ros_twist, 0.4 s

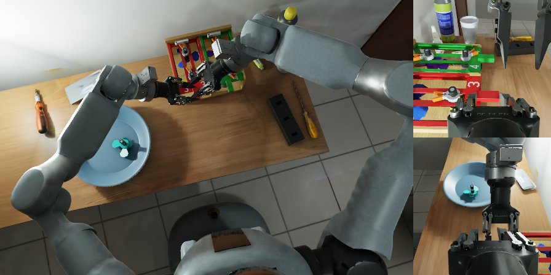R 518 13 229, -4 64 -77, 100 6 0, 36. L 552 -3 122, 3 -77 -64, -100 -6 3, 44. Camera 160 34 1109, 22 -4 -97, -19 -98 0

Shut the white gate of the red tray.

right_twist: {linear: {x: 0.000, y: 0.000, z: 0.000}, angular: {x: 0.00, y: 0.00, z: 0.00}}
right_gripper: {position: 0.036}
left_twist: {linear: {x: -0.004, y: -0.004, z: 0.002}, angular: {x: -0.01, y: 0.00, z: -0.01}}
left_gripper: {position: 0.004}
